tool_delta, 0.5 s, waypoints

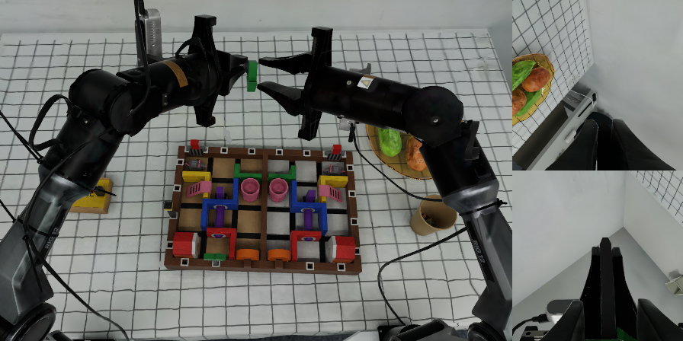R 26 441 351, -82 30 49, -6 81 -59, 28. L -19 462 385, 59 49 65, 5 -82 58, 7. Camera 866, 2 91 42, 100 -2 0

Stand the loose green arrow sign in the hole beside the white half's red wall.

R501499522502502500497 L500499501500499500493
